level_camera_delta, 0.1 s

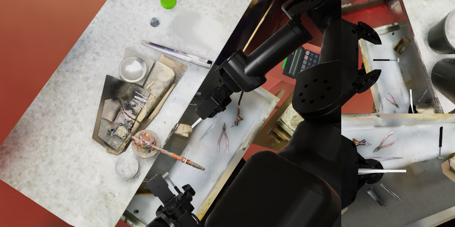R 155 1058 223, -19 96 -18, -68 0 73, 11. L 11 939 -112, -9 99 11, 77 0 63, 90. Camera 875, 0 98 20, 100 0 0

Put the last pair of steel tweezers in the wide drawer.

R502509498500500499489 L500500500500500500499
